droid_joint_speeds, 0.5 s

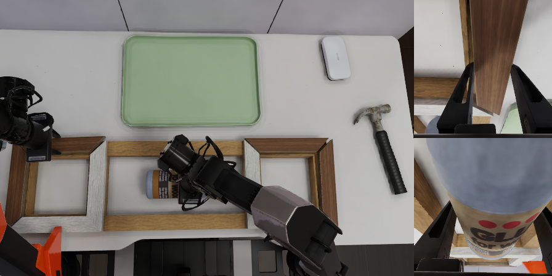R joints 55 120 -91 44 9 146, 212 19 39, -1 30 -95, -100 1 1, 69. L joints 3 111 -84 60 -8 -89, 311 323 55, 1 -14 -99, 100 5 0, 36. Camera 146 1 873, 21 -6 -98, -2 -100 6

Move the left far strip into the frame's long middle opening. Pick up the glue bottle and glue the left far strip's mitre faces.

[0.00, 0.00, -0.01, 0.01, 0.00, 0.00, 0.50, 0.00, 0.00, -0.18, 0.18, 0.00, 0.00, 0.85]
